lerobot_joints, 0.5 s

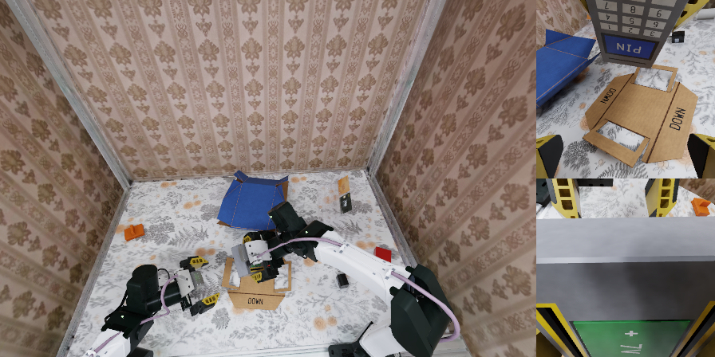R joints 38 86 65 -32 -37 -62, 235 1 195, 1 76 -65, 92 24 29, 82. L joints -16 45 13 5 44 32, 203 128 149, 42 -84 -33, -91 -38 -20, 93. Camera -89 -35 896, 67 -4 -74, -7 -100 -1
{"right_j1.pos": 38.0, "right_j2.pos": 85.8, "right_j3.pos": 64.6, "right_j4.pos": -32.3, "right_j5.pos": -36.6, "right_j6.pos": -62.1, "right_grip.pos": 88, "left_j1.pos": -16.2, "left_j2.pos": 45.3, "left_j3.pos": 12.9, "left_j4.pos": 4.8, "left_j5.pos": 43.8, "left_j6.pos": 32.1, "left_grip.pos": 99}

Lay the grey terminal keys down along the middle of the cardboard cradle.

{"right_j1.pos": 45.2, "right_j2.pos": 99.3, "right_j3.pos": 79.1, "right_j4.pos": -50.6, "right_j5.pos": -13.0, "right_j6.pos": -50.5, "right_grip.pos": 43, "left_j1.pos": -9.9, "left_j2.pos": 40.4, "left_j3.pos": 20.7, "left_j4.pos": -28.9, "left_j5.pos": 36.6, "left_j6.pos": 34.5, "left_grip.pos": 100}
